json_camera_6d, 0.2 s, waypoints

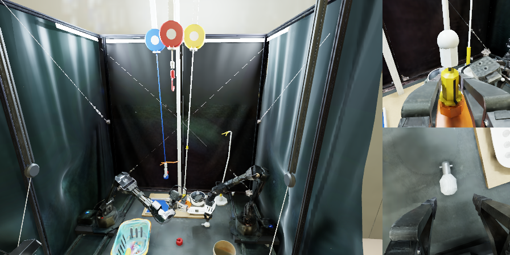R 118 620 1268, -18 92 35, 34 -28 90, 50. L -46 461 1228, 51 -27 81, 86 17 -49, 20. Camera 1026, 1 -96 -28
{"right": {"position": [0.118, 0.620, 1.268], "rotation": [-0.922, -0.284, 0.262, 0.341, -0.277, 0.898], "gripper": 0.050}, "left": {"position": [-0.046, 0.461, 1.228], "rotation": [0.010, -0.949, -0.316, 0.857, 0.171, -0.486], "gripper": 0.020}}

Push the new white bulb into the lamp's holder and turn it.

{"right": {"position": [0.117, 0.646, 1.271], "rotation": [-0.942, -0.262, 0.210, 0.283, -0.281, 0.917], "gripper": 0.050}, "left": {"position": [-0.046, 0.461, 1.228], "rotation": [0.011, -0.949, -0.316, 0.857, 0.172, -0.485], "gripper": 0.000}}
